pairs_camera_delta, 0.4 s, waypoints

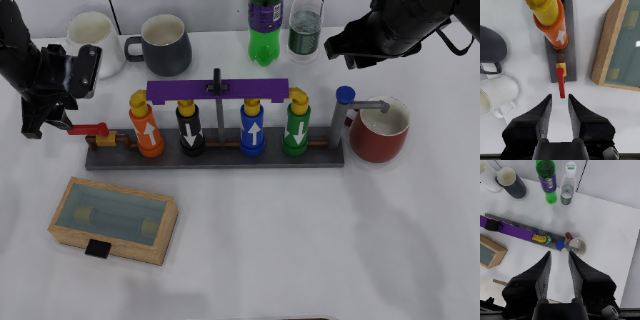R 158 -134 614, -11 14 98, 95 -28 15, 30. L -268 -71 750, 11 40 91, -10 91 -39, 27. Camera 719, -2 -50 -86

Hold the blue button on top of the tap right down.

done
